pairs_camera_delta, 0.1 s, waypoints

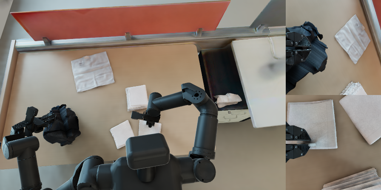R 55 199 1288, 1 35 94, 17 -92 34, 9. L -546 131 1104, 27 -25 93, 90 42 -15, 9. Camera 1441, 0 -35 -94

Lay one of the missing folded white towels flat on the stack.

R: position x=-10 y=-18 z=-79 rotation rx=+0.4 ry=-0.6 rz=-0.9 grip=-9 | L: position x=+0 y=+0 z=-1 rotation rx=-0.1 ry=+0.0 rz=-0.1 grip=-9
